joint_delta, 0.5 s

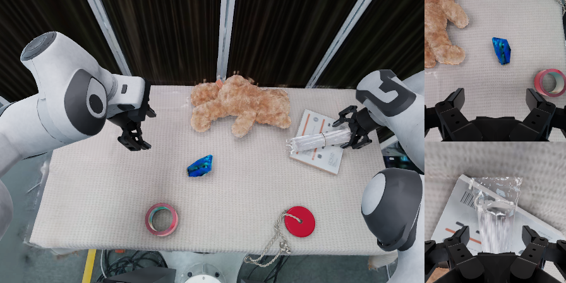R joints -12 44 -7 -91 25 120 -6, 624 -400 49, -10 33 -94, -95 -30 0, 74. L joints -2 -12 4 -139 -24 125 57, 462 204 269, 2 -34 -94, -100 -7 0, 85. Camera 192 6 911, 38 4 -93, 13 -99 1

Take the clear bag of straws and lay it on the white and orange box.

R493464486529482437512511 L500503500505500498500499
